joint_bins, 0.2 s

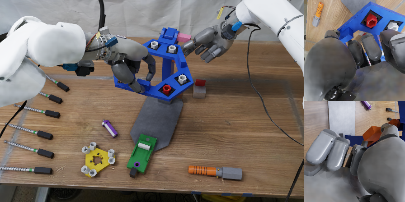R joints 21 -28 -64 -58 24 -57 58, 642 -54 262, -43 80 -43, -47 21 86, 43, tips -34 -140 236, -30 -194 238, -7 -141 131, 15 -145 126, 32 -144 124. L joints 9 60 36 -138 4 29 -54, 457 47 333, -9 -23 -97, 95 -30 -2, 27, tips -48 143 237, -47 176 237, -18 134 146, 1 139 144, 16 150 121. Camera 2 10 853, 61 3 -79, 5 -100 1

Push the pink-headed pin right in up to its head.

128 127 128 128 128 128 128 124 128 128 128 128 128 128 128 128 128 128 128 128 128 128 128 127 128 128 128 128 129 128 79 128 128 128 128 128 128 128 128 128 128 128 128 128 128 128
